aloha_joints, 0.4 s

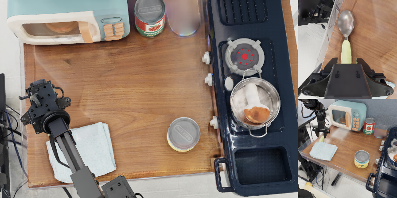R joints 27 30 2 11 57 -3, 325 198 42, -6 16 -99, 40 -90 -17, 35. Camera 151 2 992, 20 -1 -98, -6 -100 0
[0.480, 0.529, 0.034, 0.195, 0.988, -0.061, 0.62]

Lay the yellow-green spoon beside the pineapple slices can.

[0.489, 0.545, 0.044, 0.184, 0.964, -0.044, 0.71]
